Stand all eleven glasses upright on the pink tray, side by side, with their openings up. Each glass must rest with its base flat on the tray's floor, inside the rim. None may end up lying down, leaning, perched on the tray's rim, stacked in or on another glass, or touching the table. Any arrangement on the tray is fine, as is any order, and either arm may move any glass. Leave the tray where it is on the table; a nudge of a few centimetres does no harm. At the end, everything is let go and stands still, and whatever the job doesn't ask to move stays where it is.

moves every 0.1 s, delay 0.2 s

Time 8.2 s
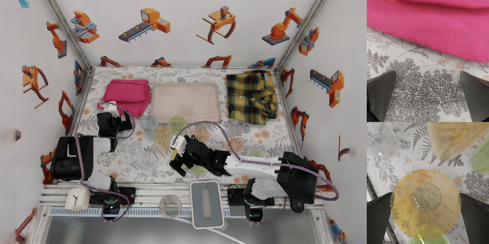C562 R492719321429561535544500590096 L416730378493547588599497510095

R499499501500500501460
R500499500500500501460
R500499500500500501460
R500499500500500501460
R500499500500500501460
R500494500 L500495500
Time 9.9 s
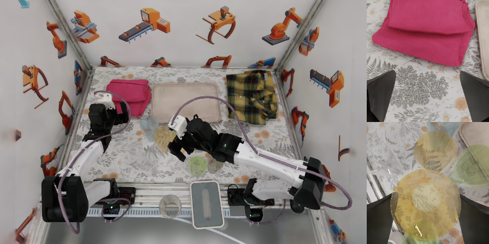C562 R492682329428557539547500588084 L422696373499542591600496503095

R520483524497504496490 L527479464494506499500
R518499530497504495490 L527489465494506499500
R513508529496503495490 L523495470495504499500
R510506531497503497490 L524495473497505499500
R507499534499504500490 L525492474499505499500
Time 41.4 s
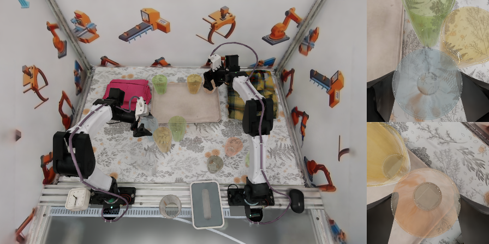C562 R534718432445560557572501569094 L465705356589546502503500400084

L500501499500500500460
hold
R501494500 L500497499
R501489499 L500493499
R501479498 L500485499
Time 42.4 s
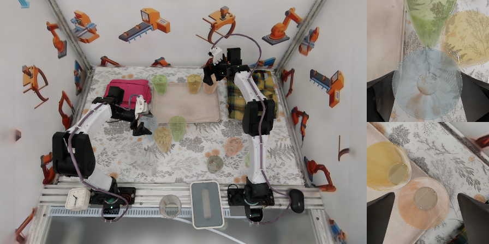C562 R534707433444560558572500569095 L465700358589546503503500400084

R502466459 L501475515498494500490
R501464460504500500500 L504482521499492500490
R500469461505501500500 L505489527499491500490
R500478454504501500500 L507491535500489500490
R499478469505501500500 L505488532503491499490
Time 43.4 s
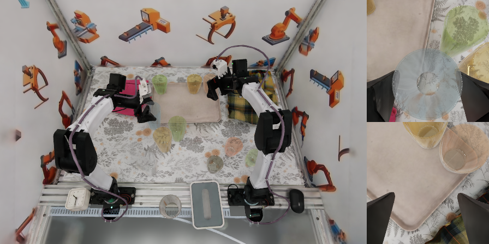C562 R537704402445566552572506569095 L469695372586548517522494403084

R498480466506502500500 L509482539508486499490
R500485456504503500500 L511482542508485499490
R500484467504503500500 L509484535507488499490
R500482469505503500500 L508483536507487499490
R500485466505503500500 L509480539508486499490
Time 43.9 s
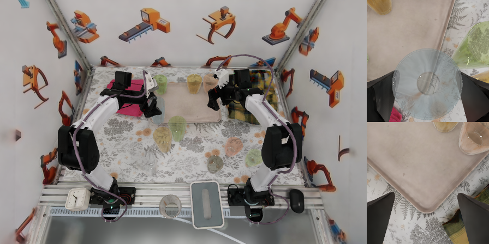C562 R537702388445565552572506569095 L473696380583550527535493406084

R501490454503503499500 L512478542509485499490
R500488465503502499500 L510477537510488499490
R501487467504503500500 L509476538510487499490
R503492462502503499500 L508475541510485499490
R503497451500503499500 L511474545511484499490
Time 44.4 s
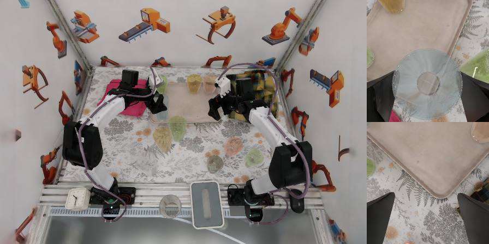C562 R536698376445564554572504569095 L477698386578552536546492412084

R502494463501503499500 L509474539511487498490
R503495462500503499500 L508474539511486498490
R505500457499504499500 L508473541511485498490
R506503448497504498500 L511471545511483498490
R505501458498503499500 L509471539511486498490
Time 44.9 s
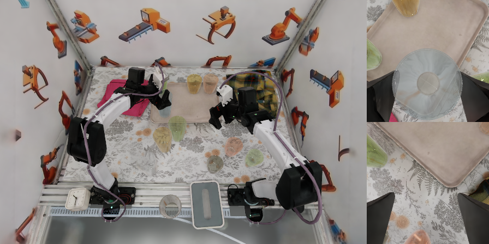C562 R536697363445563555572503569095 L480699394571554546557493418084

R506501461498504499500 L509470540511485498490
R507505457497504498500 L508470542511484498490
R507507448497504498500 L511470547512483498490
R507504459498504498500 L508471540512486497490
R508507461497504498500 L507471541511485497490
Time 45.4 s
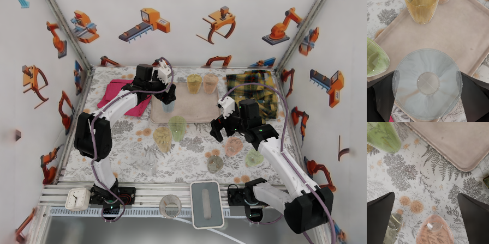C562 R536696347445563554572504569095 L485699402563555555568495427084

R509511459496505497500 L506469544511484497490
R509514450496504497500 L509468549512483497490
R509510461497505498500 L507470539511486497490
R511511463497506498500 L505472540510485498490
R512514461497507497500 L504472544510484498490
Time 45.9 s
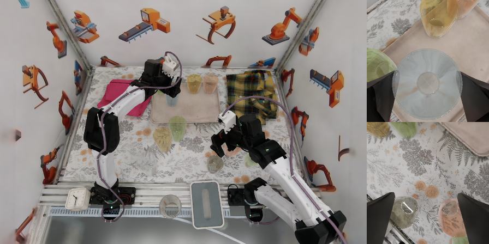C562 R535695330443563553571504570095 L489699412555554564577497437084

R512515454497506497500 L505471549510483498490
R513512467498507497500 L502475537508486498490
R516516477498509497500 L499481532507487499490
R515521482498510497500 L497484529506488499490
R514523481498509497500 L498484530507489499490
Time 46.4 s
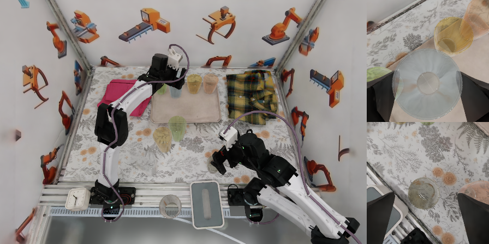C562 R535695317442563552570505572095 L492698422547552571584498446084

R513519484499508498500 L498484528507490499490
R514513493500509498500 L498482522507492498490
R513514498501509499500 L498479520507493498490
R512516500501508498500 L498478519507493498490
R510517499502507499500 L498478520508493498490
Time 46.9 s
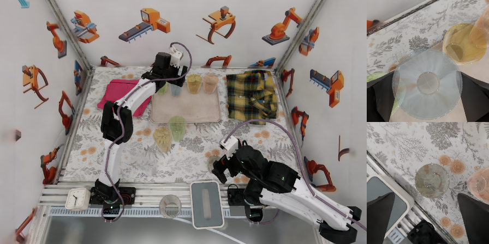C562 R536700310444565551571506570095 L492701428542553573587498451084

R509515500502506499500 L497480519508494498490
R508514501502506500500 L497481518508494498490
R508513502502506500500 L498480520508494498490
R507511502502505500500 L498477520508494498490
R506507502503504500500 L498475518509494498490
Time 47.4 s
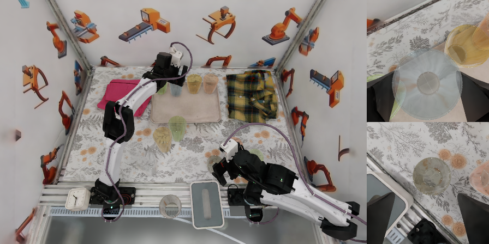C562 R537704309446567551572506569095 L492703430541554574588498453084

R506505503503504501500 L497475515508495498490
R506504503503504501500 L496476514508495498490
R506505504503504501500 L497476514508495498490
R506505504503504500500 L497476514508495498490
R505504503502504500500 L497477513508496498490
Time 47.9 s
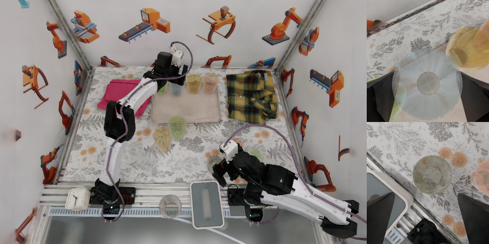C562 R537705308446566552573506568095 L492702431540553575589499454084

R503501503 L498483510506497499490
R502500502 L499489507505498499490
L500492505504499499490
L501495504
L501497502
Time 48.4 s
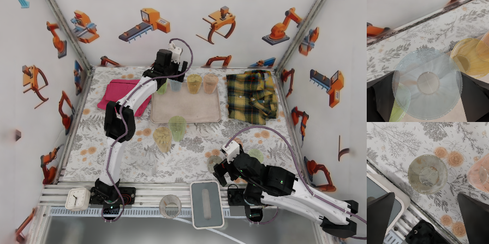C562 R538706309448565555575504566095 L491697434537549579590501457084

hold
hold
hold
hold
hold
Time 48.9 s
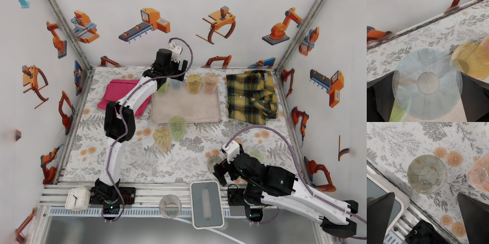C562 R538706309448565555575504566095 L492697434537547580590501457084

R499507500499499498500 L500503499
R499514501498499497500 L501505499
R498522502496500494500 L501509499
R495525503495500494500 L501513498
R489524506495499494500 L501518497
R486521509496498495500 L500523496497500501490
R485513509498498498500 L500523495496501501490
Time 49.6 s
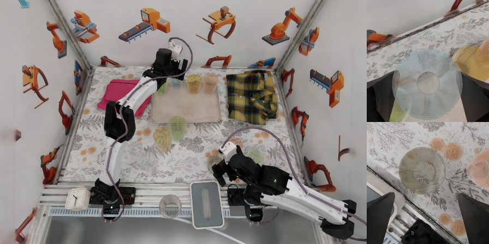C562 R540715310456573552577501564095 L492696435538545581591501458084

R483507510499497500500 L500521496497501501490
R483504510500496501500 L500521496497500501490
R484504510500497500500 L500522495497500501490
R486504509500496500500 L500522495496501501490
R487503508500496500500 L500521495496501501490
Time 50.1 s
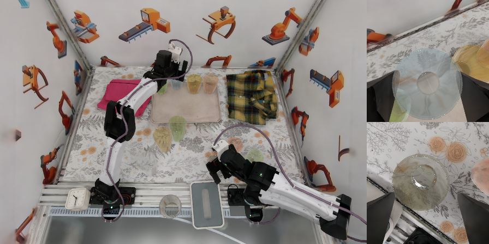C562 R536720313460577550578500563095 L492698435538544581591501458084

R490502506500496501500 L500518495497501501490
R490502506500496501500 L500520495496500501490
R489502506500497500500 L500522495496500501490
R490503505500497500500 L500521495496501501490
R492502503500497500500 L500521495496501502490
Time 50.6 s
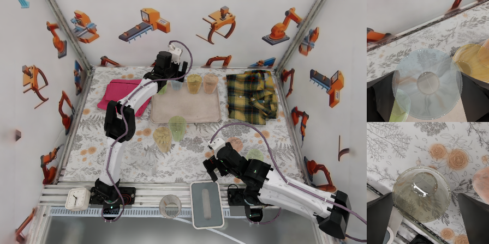C562 R534721316460577550578500563095 L492699435538544581591501458084

R493499503501497501500 L500521494496501502490
R494499502500497501500 L499521494496501502490
R495499501500497500500 L499521494496501502490
R495499501500497500500 L499520495496501502490
R496499501500497500500 L500515495496501501490
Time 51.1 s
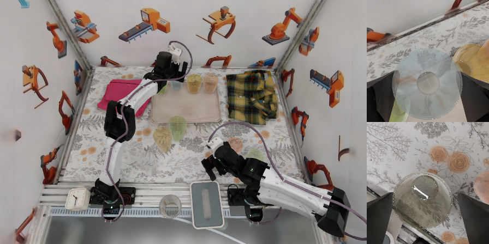C562 R533722316460577549578500563095 L492700435538545581591501458084

R497499501 L500509497
R497498501 L500505498
R498498501 L500504498
R499498501 L500503498
R499497501 L500503498
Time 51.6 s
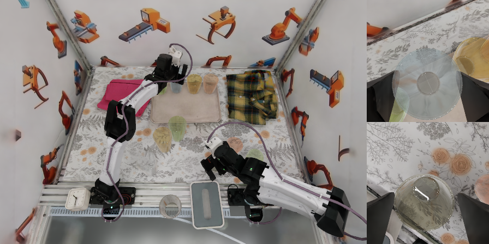C562 R532722316459578548576500565095 L492704434537547580591501458084

R499497501 L500502499
R499497501
R499497501
R499497501
R499498500
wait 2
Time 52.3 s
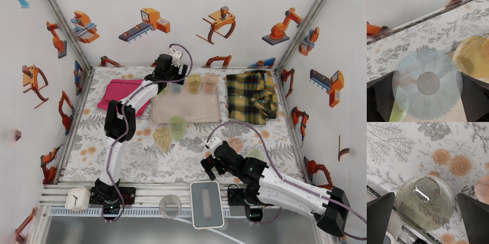C562 R532722316459577548576500565095 L492704434537547580591501458084

hold
hold
hold
hold
hold
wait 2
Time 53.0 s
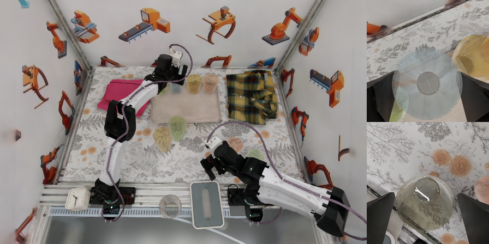C562 R532722316459577548576500565095 L492704434537548579590500457084

R501500500500501500460 L500498500501500500514
R501501500500501500460 L500498501501500500512
R501500501500501500460 L500498501501500500511
R502501501500501500460
R502501500500500500460
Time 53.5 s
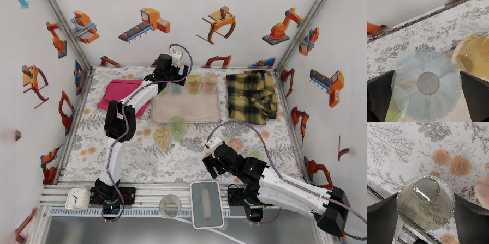C562 R532722316459577548576500565073 L492705434537548579590500457095

R501501500500500500460
R501496499 L500492500
R501490499 L500487500
R500478501 L500474500
R500468503 L500461501
R497464513 L498450493
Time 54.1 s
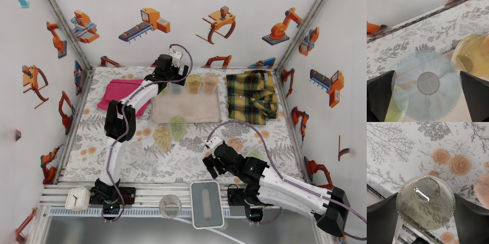C562 R532717317458577548576500565073 L492702434538547580590500457095

R496466523499502498490 L496451484
R494479531498501497490 L492469468496501502500
R491489534498499497490 L491468458498502502500
R490496532499498499490 L491464455
R485494536501497501490 L492466453502504500500
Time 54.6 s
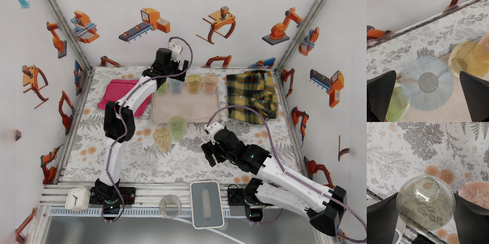C562 R530707327465579550581499558073 L491695430538549578590500457095

R481490541503498504490 L492472454503504499500
R479489546504498504490 L492479452503505499500
R482490535504498504490 L496479466505504498500
R483491535504498504490 L498476467506505498500
R483492537504499504490 L497475465507505498500
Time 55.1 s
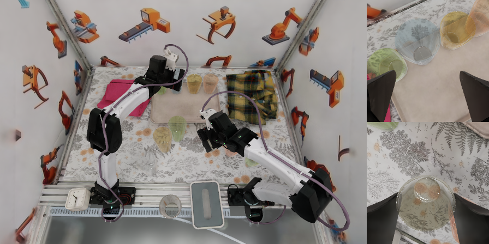C562 R527707342469581550584498554073 L486692412540553575589499454095

R482492545503500504490 L494478455506506499500
R485493536503499504490 L496476465506506498500
R484492536504499504490 L497474467507506498500
R484492537503500503490 L496477465507506498500
R482493545503501503490 L494484455505507500500
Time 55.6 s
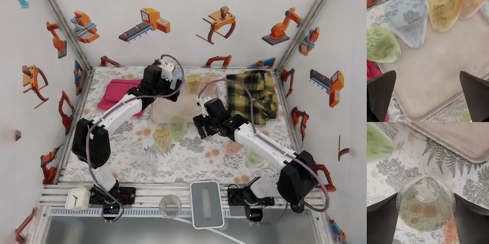C562 R524707355471580552587499550073 L484690399544551574586498450095

R486495536503500503490 L497483464505506500500
R487496535503501502490 L496481465506506499500
R486496537502502502490 L494485462505507499500
R484496545502503502490 L492490454503507500500
R489499534 L495487464504506500500
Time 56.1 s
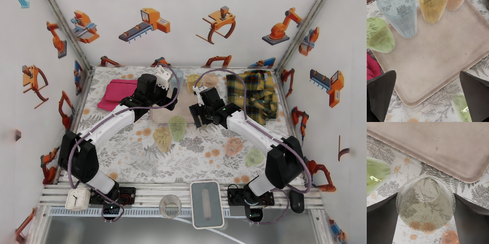C562 R518705371472579555589499546073 L481689383549551571583498444095

R491502531501503501490 L495488463504506500500
R489504533500503501490 L493494459502507501500
R486505542500505501490 L490499451501507502500
R492506532500504500490 L492497461501506501500
R493508529499505499490 L491499459501506502500
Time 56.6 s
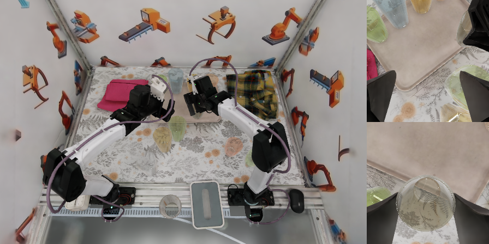C562 R512705385473577557590500544073 L479687370553548570580499440095

R491508530498505499490 L490504457500505503500
R486508538499505500490 L489508448498506503500
R492510528498504499490 L489505460499504503500
R494513522497504499490 L488505464499503503500
R494513519497504498490 L488509467498501504500
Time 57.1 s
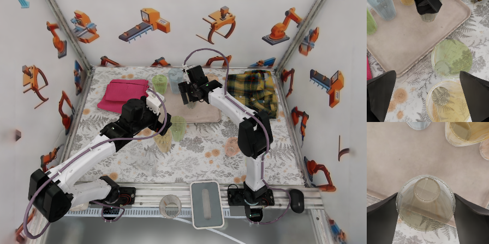C562 R506706399475576560592500539073 L478686355559546566575499434095

R492512521498504499490 L487513466498501504500
R493513518497503499490 L486511470498500504500
R496514512497503498490 L486509477498498503500
R497514509497502498490 L487510482498498503500
R498515505497502498490 L488512484498498503500
